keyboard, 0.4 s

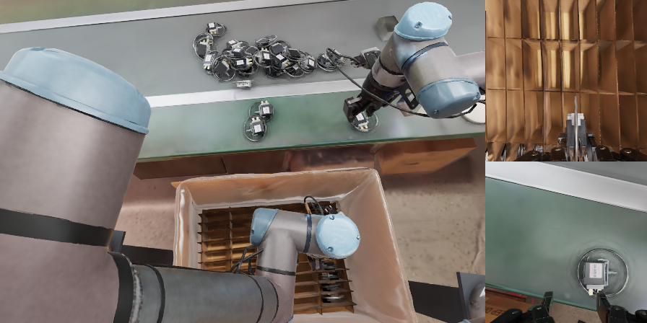R 297 647 386, 0 100 0, 96 0 27, 52. L 141 788 43, 0 100 0, -10 0 100, 24. Camera 737, -6 93 36, 100 6 0

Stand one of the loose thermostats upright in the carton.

R> d10 f6 w5 L> f8 s3 x23
